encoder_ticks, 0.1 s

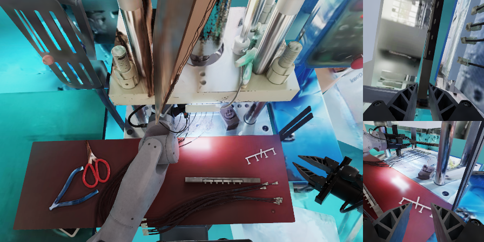R joints -77 35 9 -122 74 -49 24, 249 -313 103, 68 61 -40, 67 -74 1, 25. L joints -91 86 117 -104 77 28 -14, 538 52 81, 99 -6 -11, -12 -23 -96, 13. Camera 96 10 692, 43 -1 -90, -3 -100 0
1176,2443,2152,655,2887,1491,2322,25,1012,3024,3385,865,2922,2372,1893,13

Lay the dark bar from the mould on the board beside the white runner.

1187,2439,2144,657,2882,1498,2325,25,1012,3026,3385,866,2925,2374,1893,0
